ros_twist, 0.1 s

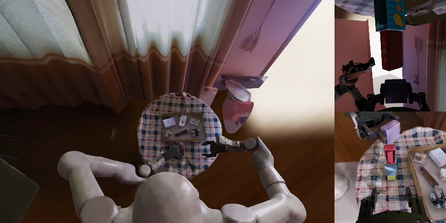R 366 -206 184, 0 86 -51, 100 0 -1, 54. L 367 -63 215, 62 -74 -26, 77 64 0, 39. Camera 62 20 1353, 42 0 -91, 5 -100 2

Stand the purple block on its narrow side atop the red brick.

right_twist: {linear: {x: 0.003, y: -0.002, z: 0.003}, angular: {x: 0.00, y: 0.00, z: 0.00}}
right_gripper: {position: 0.055}
left_twist: {linear: {x: -0.004, y: 0.004, z: -0.016}, angular: {x: 0.00, y: 0.00, z: 0.00}}
left_gripper: {position: 0.025}
